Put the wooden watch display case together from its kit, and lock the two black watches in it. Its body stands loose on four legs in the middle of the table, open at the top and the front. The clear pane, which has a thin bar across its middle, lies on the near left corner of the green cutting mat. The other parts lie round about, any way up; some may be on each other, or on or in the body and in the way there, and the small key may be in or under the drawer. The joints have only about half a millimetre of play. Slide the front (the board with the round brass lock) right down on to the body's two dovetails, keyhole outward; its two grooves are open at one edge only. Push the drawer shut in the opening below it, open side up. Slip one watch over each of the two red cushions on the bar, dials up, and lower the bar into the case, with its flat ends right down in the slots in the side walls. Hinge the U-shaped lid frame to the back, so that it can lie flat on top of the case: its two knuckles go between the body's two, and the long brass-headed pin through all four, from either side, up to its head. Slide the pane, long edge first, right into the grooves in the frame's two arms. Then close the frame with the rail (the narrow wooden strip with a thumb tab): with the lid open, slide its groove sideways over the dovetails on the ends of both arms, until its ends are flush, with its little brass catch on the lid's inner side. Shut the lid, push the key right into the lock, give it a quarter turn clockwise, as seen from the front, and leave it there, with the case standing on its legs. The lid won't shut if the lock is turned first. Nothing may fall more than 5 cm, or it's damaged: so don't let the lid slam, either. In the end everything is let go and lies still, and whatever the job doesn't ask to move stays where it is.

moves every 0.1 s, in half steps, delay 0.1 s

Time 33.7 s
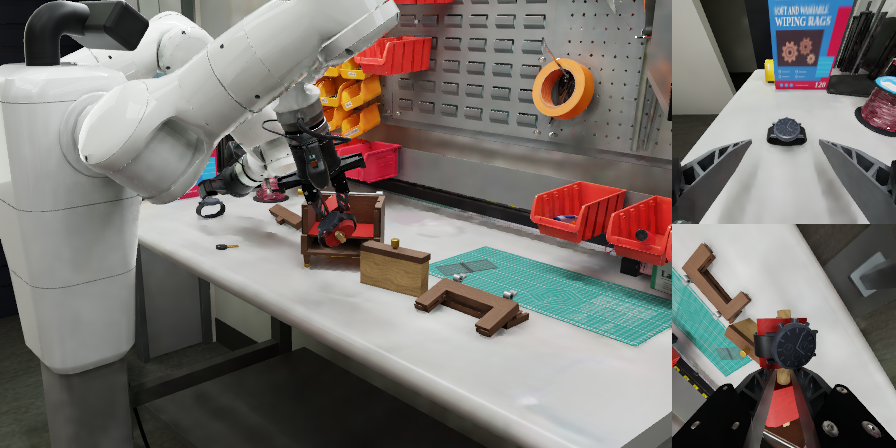C516 R502583548530593523406533493016e497493455 L431603665446552566578501563082e432512572

R531482488487470485490
R533480480483472487490
R535470482487482489490e456462495
R527468488494490492490e464470494 Le489498519
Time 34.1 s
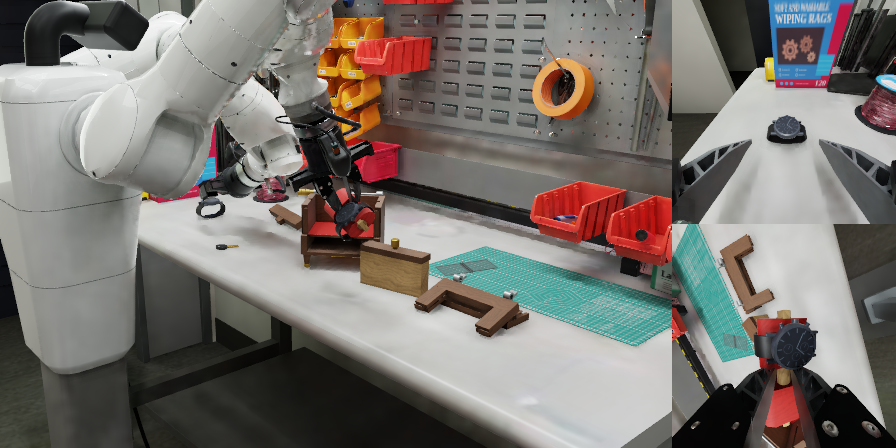C516 R506580545534592520412538472016e488483455 L431603665446552567578500562082e432512572

R526468492496494492490 Le487498519
R520476495498496494490 L500504498
R516480497498496496490
R512484497e456468507
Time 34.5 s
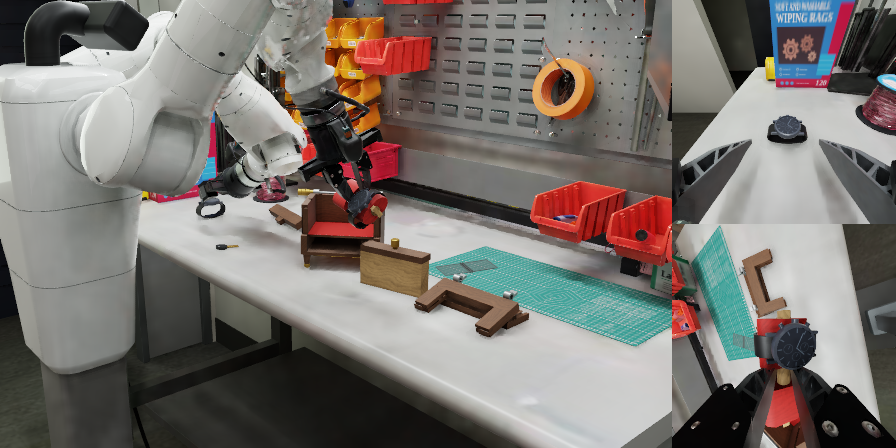C516 R510575543536591519415541466016e483479454 L431604665446552566578500563082e430512574

R512484497500498496490e445462511
R518482493498498494490
R514486495
R512488499498498498490e463478512
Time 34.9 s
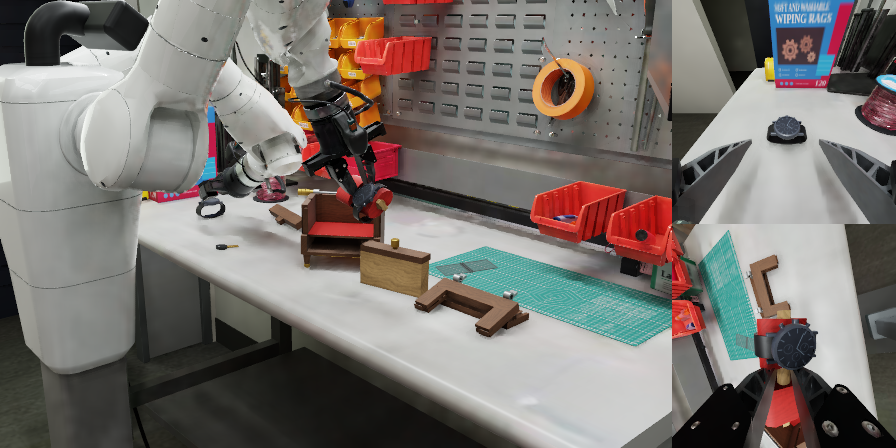C516 R512572542537591518417541464016e476474455 L431603665446552567578501563082e430511575

R508492500e463480512 Le493500512
R508492498 Le493500512
R502496500 L502502498
hold
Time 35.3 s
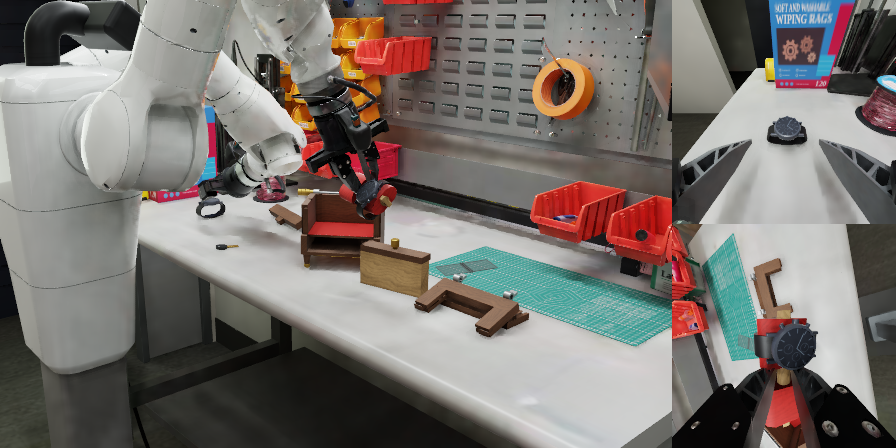C516 R513571542538591517417542462016e472472457 L431604665446552566578500563082e429511576

hold
hold
hold
hold
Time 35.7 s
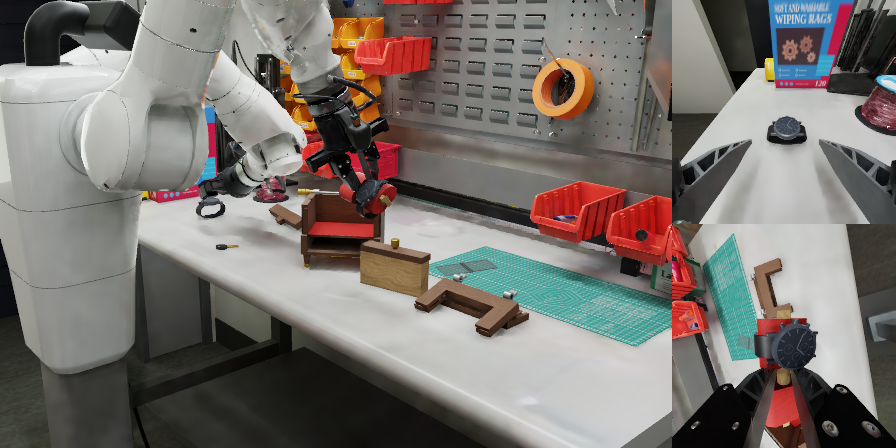C516 R513571542538591517417542463016e472472456 L431603665446552567578501563082e429511576

hold
hold
L491514511
L483528523500498502500
L485524517
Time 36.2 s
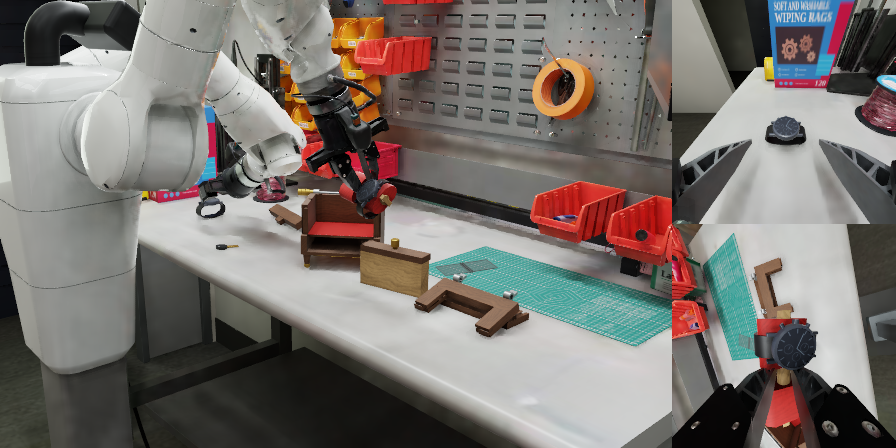C516 R513571542538591517417542463016e472472456 L431605667446552567578500563082e429512577

L487520515
L487520517
L485522517
L487516515
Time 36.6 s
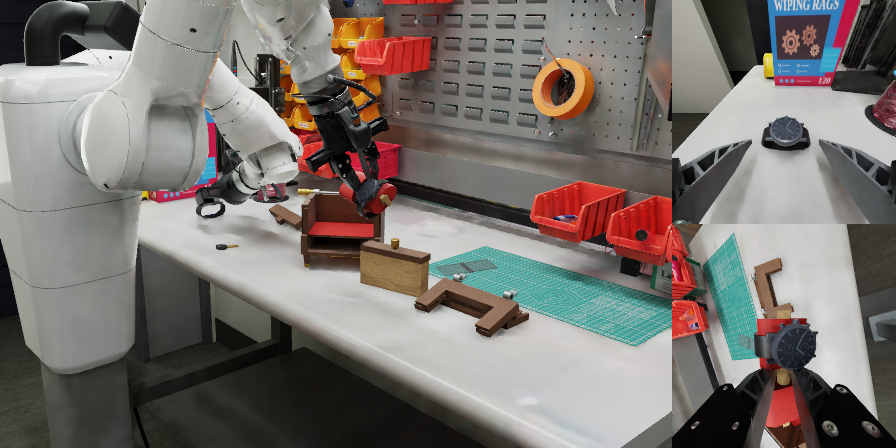C516 R513571542538591517417542463016e472472456 L428609670445551566577501563082e429516580

L489512513
L489510513
L494508506
L494506506
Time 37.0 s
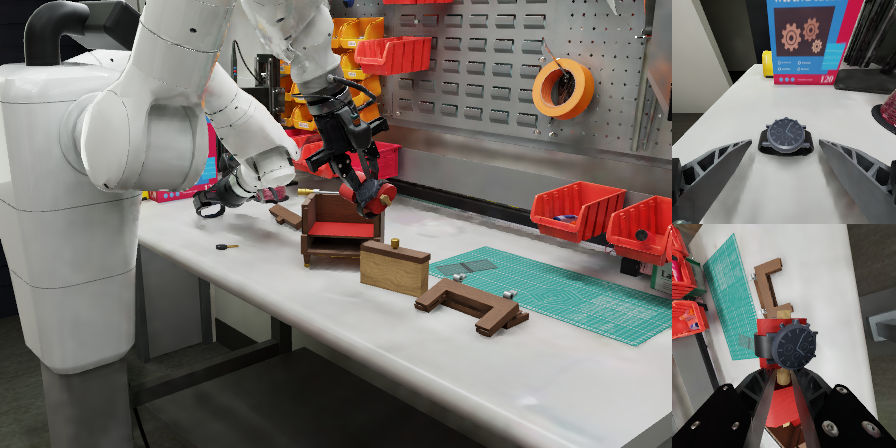C516 R513571542538591517417542463016e472472456 L426611672445551566577501563082e428518581

L492508508
L489508511
L492506508
L496504504
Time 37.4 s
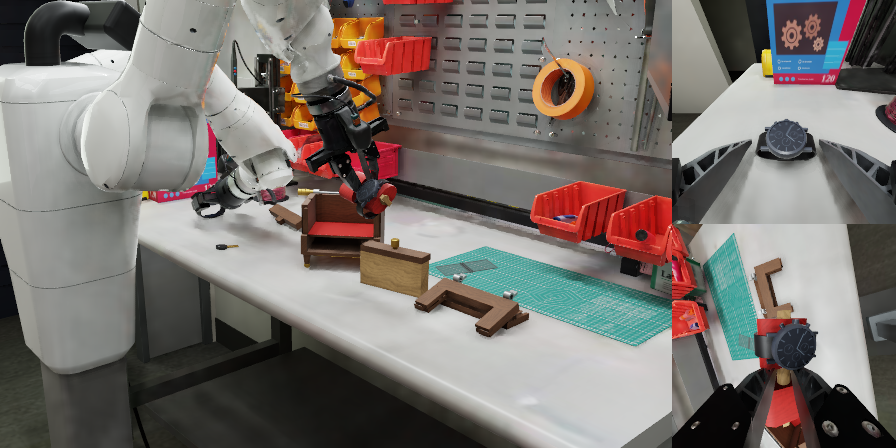C516 R513571542538591517417542463016e472472456 L425612674445551566577501563082e427519582

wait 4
L498504500
hold
hold
hold
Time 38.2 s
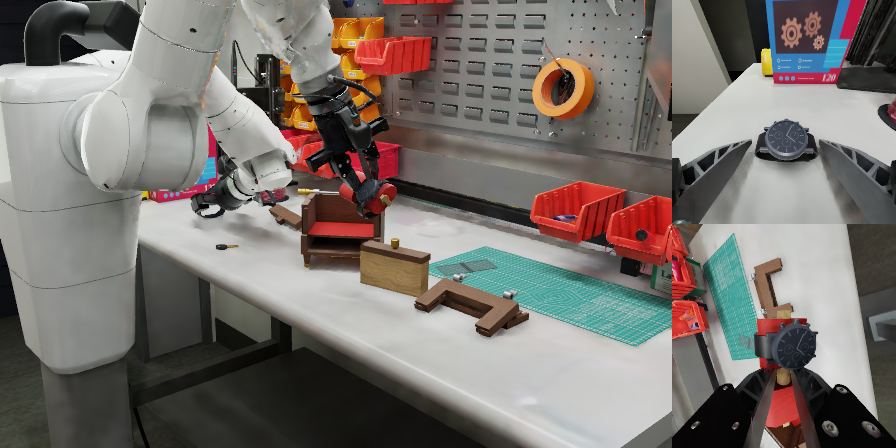C516 R513571542538591517417542463016e472472456 L424613674445551566577501563082e427520583

hold
L500500500500498500460
L500500500500498500460
L500500500500500500460
L500500500500500500460
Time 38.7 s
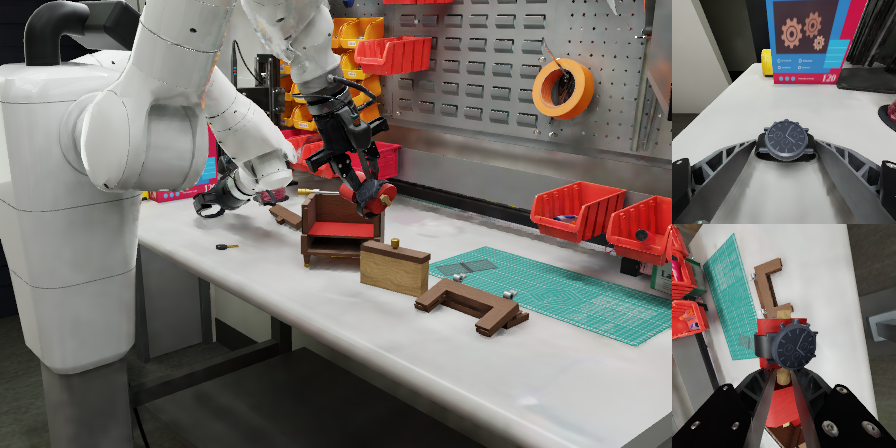C516 R513571542538591517417542463016e472472456 L425613674445551566577501564070e427520583

L500500500500500500460
L500482500
L500466500
L502454502
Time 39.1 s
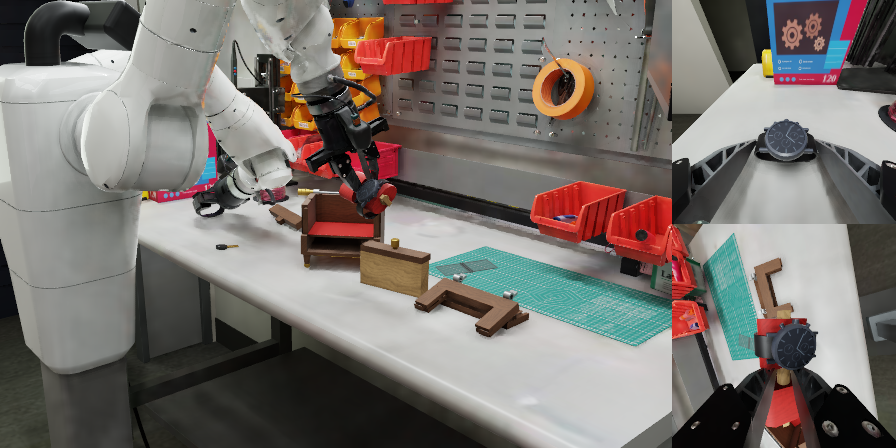C516 R513571542538591517417542463016e472472456 L424611674445551566577501564070e427519582

L502454502
L502470502
L502488500
hold
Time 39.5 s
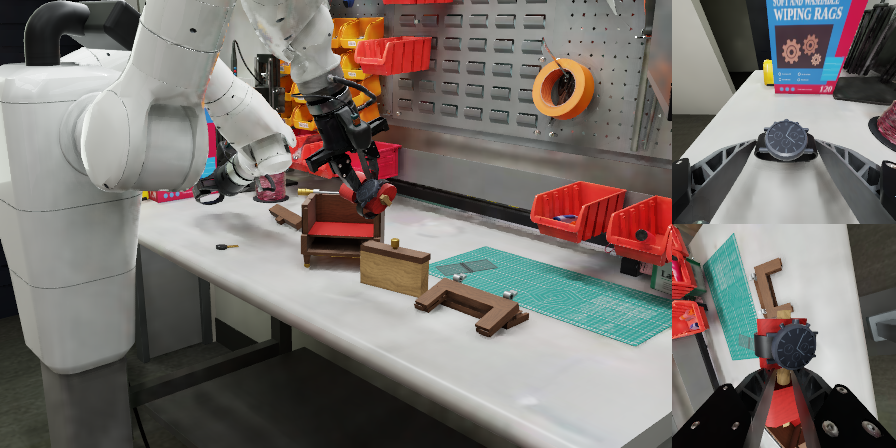C516 R513571542538591517417542463016e472472456 L424605674445551566577501564070e426514581

hold
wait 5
R502500500507500486490 L506494492495490490490
R502500502512500471490 L513490483489480479490
R494504496512498469490e448478501 L521486479488476471490
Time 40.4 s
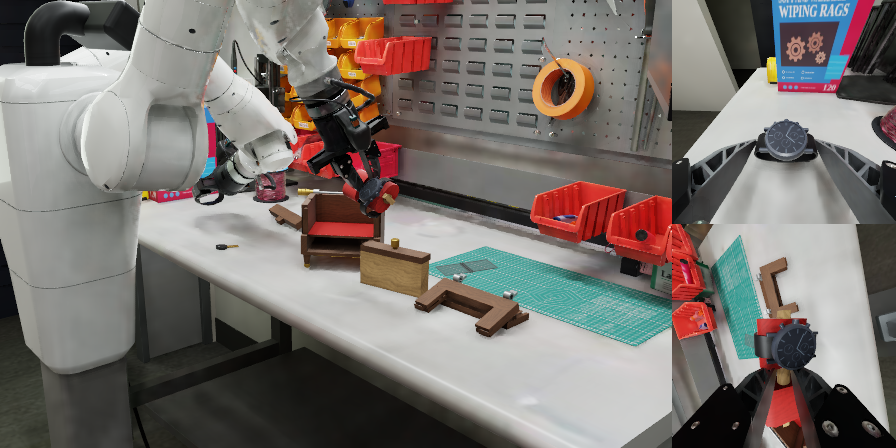C516 R515570543545587521420549465016e470471456 L425604672444555562574500567070e426512582

R496502496512498467490e433472516 L523488475488476471490
R502500492507500480490 L522492467488476471490
R498502494 L522492463488476471490
Re476492507 L523494455486476473490
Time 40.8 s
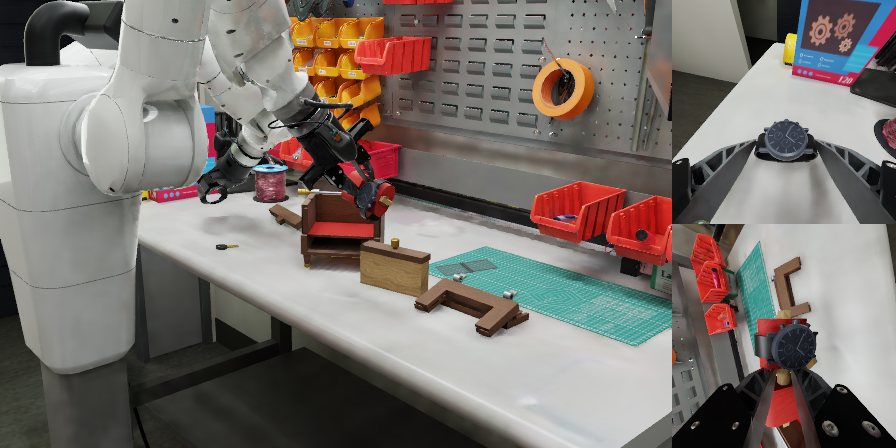C516 R514571542558577527430564469016e462468457 L429602665448573544558492581070e420507584

Re473490512 L525496448484476473490
R502500496 L525498440482476475490
L522498437482476475490
L524502432481476477490
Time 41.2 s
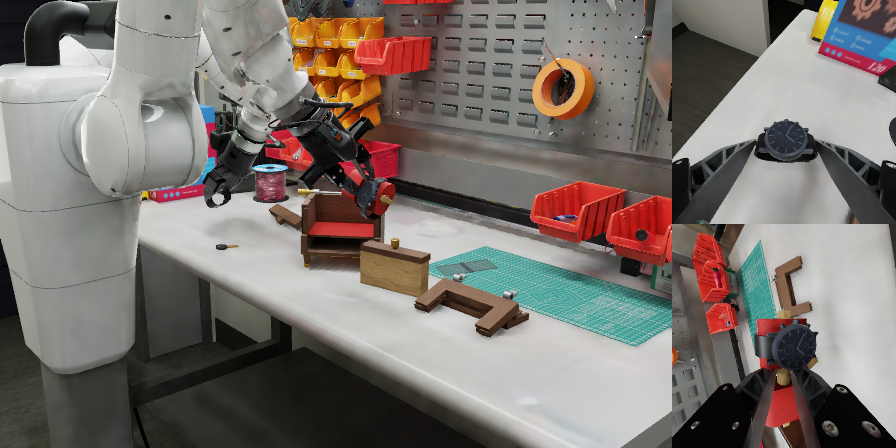C516 R514571542558577527430564469016e459467458 L433602654455585528543493590070e416502586

Re481494511 L522502431481476479490e480478499
Re479494511 L515502455487486487490e490484497
L511500457489486489490
L516502439485482485490
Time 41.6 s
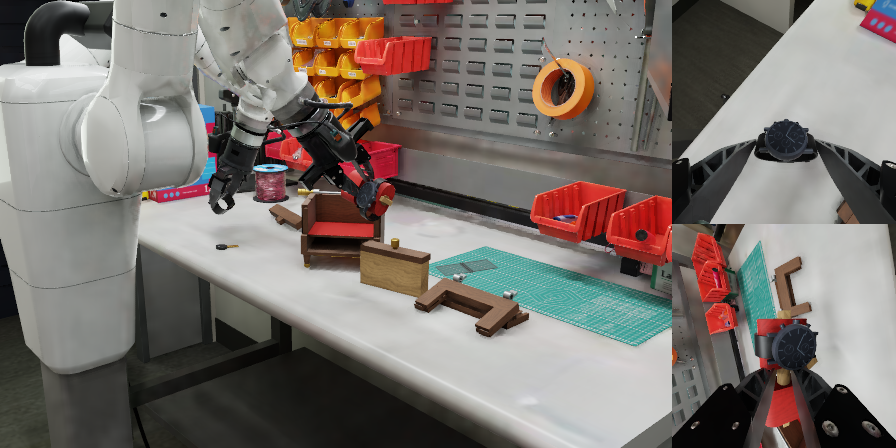C516 R514571542558577527430564468016e457467459 L437602642463592512529499596070e412498586

L515502449487486487490
L517502449487486487490
L520504435483480485490
L517502443485484489490e490486495
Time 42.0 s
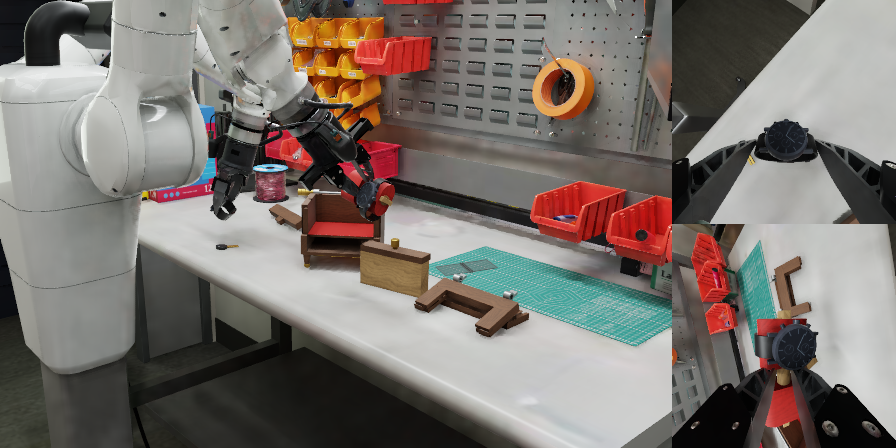C516 R514571542558577527430564469016e457467459 L440603630472596499517507598070e407495587

Re488496507 L517500445485486489490e492484492
Re486496507 L516500439485482487490
L513502447487484489490
L517502443485484489490
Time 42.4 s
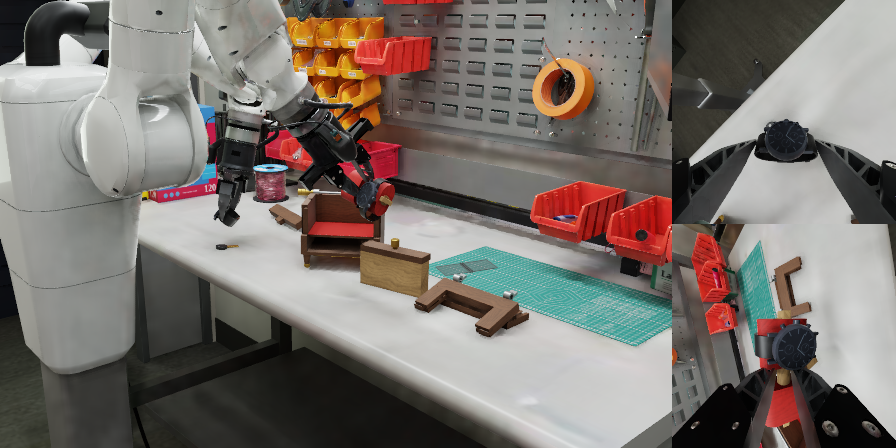C516 R514571542558577527430564469016e455466459 L444603618481597485506516599070e404492586

L522500435481480487490e492486492
L519500445485484491490e501484486
L513500451488482493490
L520500439483478489490
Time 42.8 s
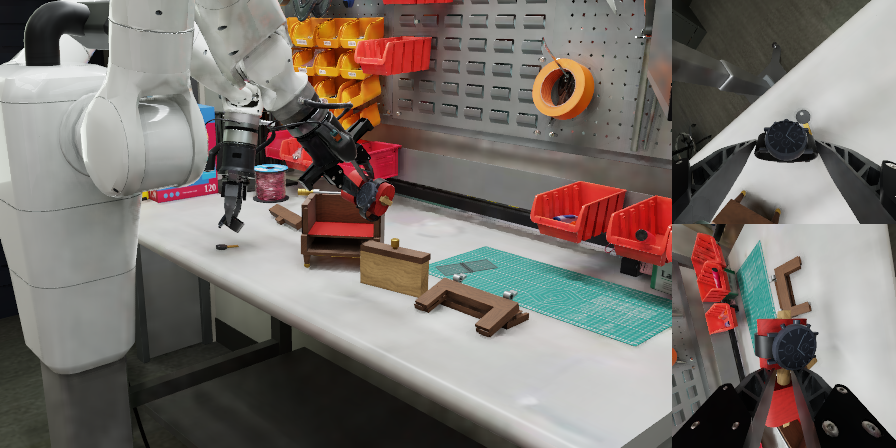C516 R514571542558577527430564469016e455466459 L448603606492596473495527596070e402490585

L517500447487484491490e493486490
L519500445487482491490e501484484
L521500443485478491490
L513502455488482493490
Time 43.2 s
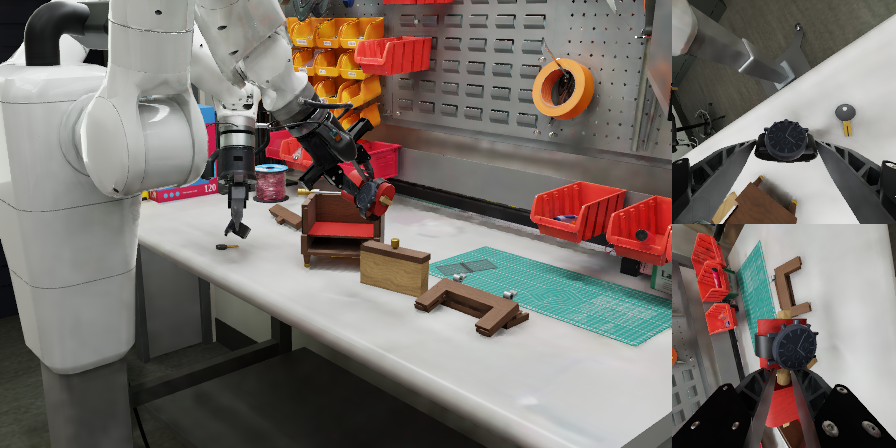C516 R514571542558577527430564469016e455466459 L453603594503593462483538591070e400487584

L519500453486482493490
L529500440483476489490e499490488
L519502455488482493490e505490486
L513504457488482497490
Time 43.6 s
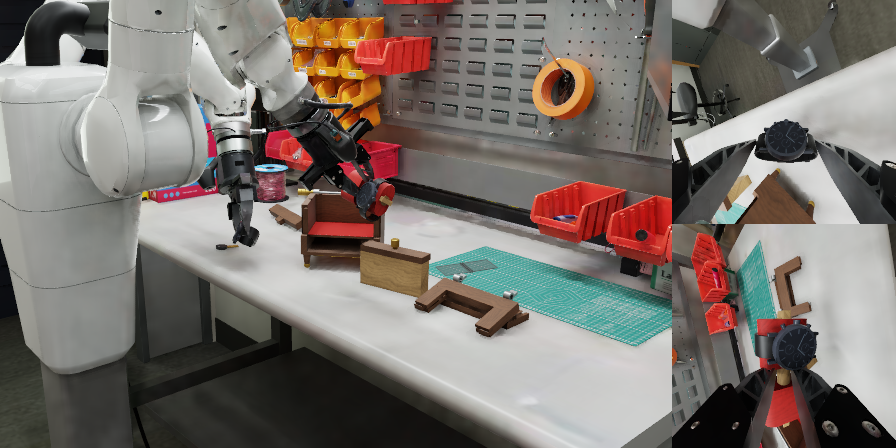C516 R514571542558577527430564469016e455466459 L458603583516587454473549583070e398485583

L529502446484474493490
L517502457488482495490
L518502459488482497490
L535498448484472495490
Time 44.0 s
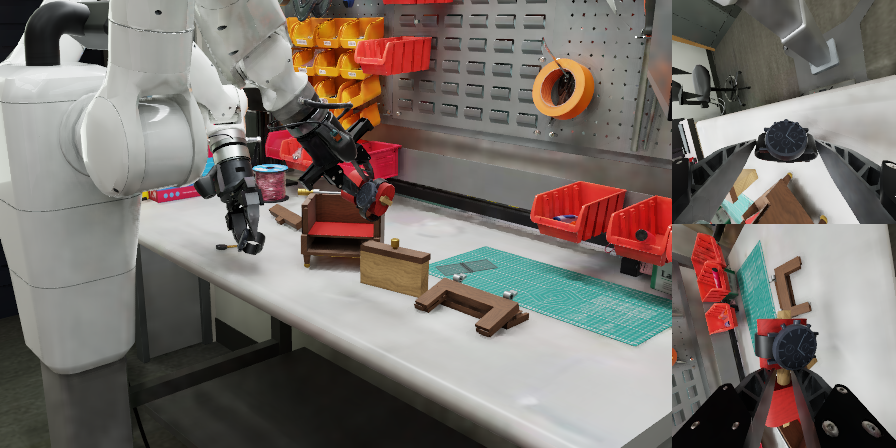C516 R514571542558577527430564469016e455466459 L462603574526582449463557573070e398484582

L520502461488482497490
L520498461488484497490
L537494454482474497490
L543488445476472497490
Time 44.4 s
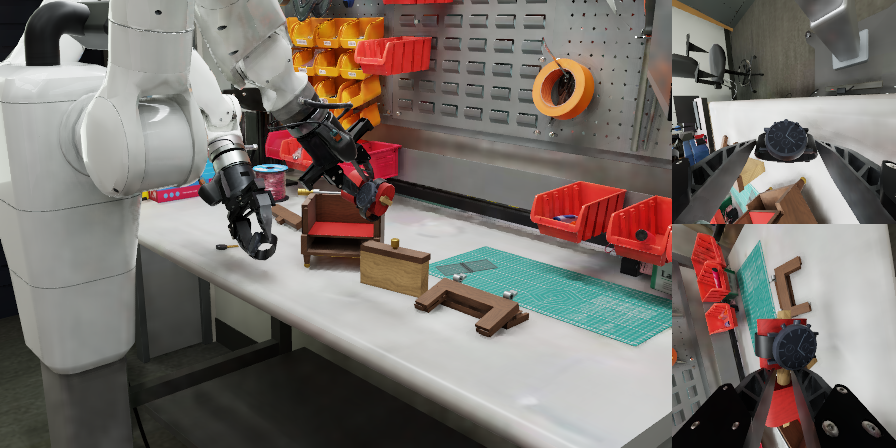C516 R514571542558577527430564469016e455466459 L469603566537575446454566559070e399484581

L545482449474474498490
L548472459472476498490e497510514
L550464467472476496490e495512518
L553454479472478494490
